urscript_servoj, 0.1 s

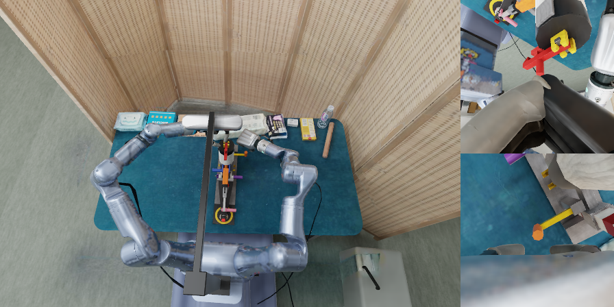R joints 93 -76 144 63 101 50 23, 539 -102 189, 0 0 -100, 51 86 0, 29, tips -10 101 119, -23 123 145, -29 85 92, -45 83 82, -60 78 70. L joints -76 -53 -31 -69 -9 -32 48, 448 13 386, -51 -50 -71, 70 -71 -1, 25, tips -3 94 113, 16 116 143, 19 65 66, 34 65 59, 50 71 53. Camera -83 -48 1322, 46 2 -89, 5 -100 0
servoj([1.6161, -1.3181, 2.5194, 1.0959, 1.7571, 0.8663, 0.4045]) # right
rq_move(177) # right
set_thumb([-0.010, 0.101, 0.119]) # right
set_index([-0.023, 0.123, 0.145]) # right
set_middle([-0.029, 0.085, 0.092]) # right
set_ring([-0.045, 0.083, 0.082]) # right
set_little([-0.060, 0.078, 0.070]) # right
servoj([-1.3288, -0.9291, -0.5404, -1.2069, -0.1643, -0.5659, 0.8464]) # left
rq_move(187) # left
set_thumb([-0.003, 0.094, 0.113]) # left
set_index([0.016, 0.116, 0.143]) # left
set_middle([0.019, 0.065, 0.066]) # left
set_ring([0.034, 0.065, 0.059]) # left
set_little([0.050, 0.071, 0.053]) # left

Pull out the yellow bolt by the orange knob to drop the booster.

halt
